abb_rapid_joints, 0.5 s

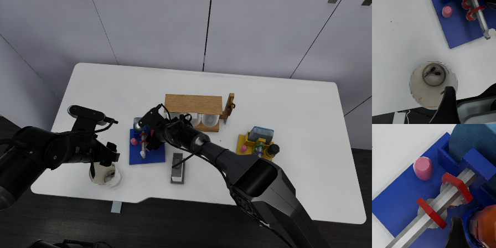R joints 49 151 -115 8 27 -12, 390 160 95, 28 44 -85, 82 -58 -3, 54. L joints -10 68 -44 2 49 -2, 255 257 290, 31 -6 -95, -18 -98 0, 56. Camera 83 24 858, 42 4 -91, 9 -100 0
T_ROB_R: MoveAbsJ [48.9,151.2,-114.8,7.6,26.5,-12.3], vmax, fine, tool0;
T_ROB_R: g_MoveTo 53.8;
T_ROB_L: MoveAbsJ [-10.1,68.4,-43.9,1.7,48.7,-1.6], vmax, fine, tool0;
T_ROB_L: g_MoveTo 55.9;

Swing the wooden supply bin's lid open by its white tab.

T_ROB_R: MoveAbsJ [49.5,140.4,-101.9,14.8,19.2,-15.0], vmax, fine, tool0;
T_ROB_R: g_MoveTo 54.3;
T_ROB_L: g_MoveTo 56.0;
